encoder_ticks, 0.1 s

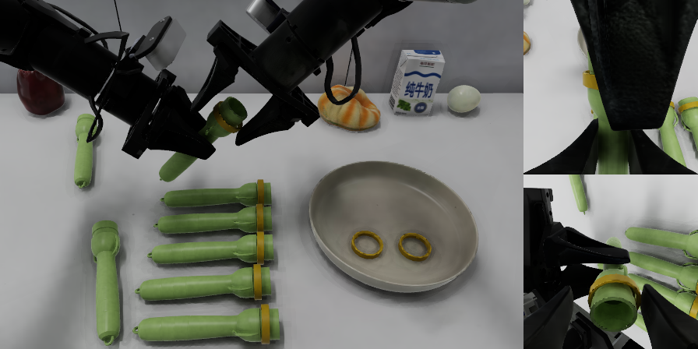R joints 27 127 -105 45 63 8, 392 29 157, -5 69 -73, -2 -73 -69, 56. L joints -12 124 -87 -61 64 114, 398 53 119, -5 -79 -61, -100 5 2, 19. Camera 10 -10 429, 73 -1 -68, 0 -100 1
2355,3494,855,2558,2770,2138,56,1913,3459,1061,1357,2776,3344,19

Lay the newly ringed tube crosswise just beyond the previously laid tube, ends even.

2346,3488,859,2559,2767,2137,57,1916,3458,1062,1359,2775,3345,6
